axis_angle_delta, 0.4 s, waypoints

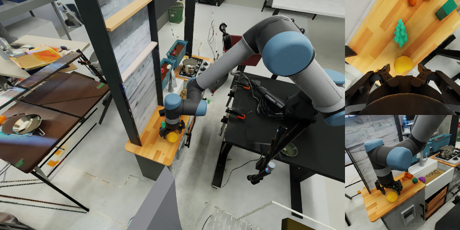R 600 360 52, 0 0 -100, -67 -75 0, 85. Camera 382 838 884, 26 -57 -78, -91 -42 0

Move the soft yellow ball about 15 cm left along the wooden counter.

position: 0.0 0.0 2.9; rotation: 0.54 -0.84 -0.01 0.1; gripper: 8.5
